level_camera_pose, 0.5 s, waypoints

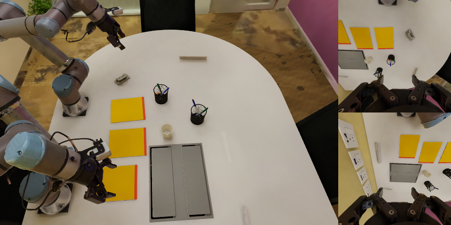R -178 709 208, 48 87 3, -8 2 100, 88. L -227 711 900, 48 87 6, -10 -1 100, 88. Camera 1142, 0 83 56, 100 0 0
R455677302548587503492502600088 L443678475548587506490499600088

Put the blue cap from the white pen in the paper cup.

L452678472544590505474507596088
